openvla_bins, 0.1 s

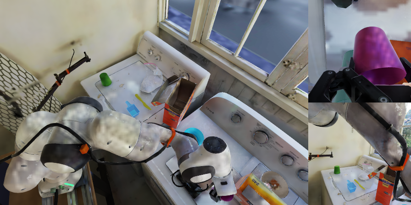R 305 393 704, 33 76 56, 68 -60 42, 73. Camera 923, 0 -58 -81

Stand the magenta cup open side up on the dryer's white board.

128 134 135 125 130 127 93
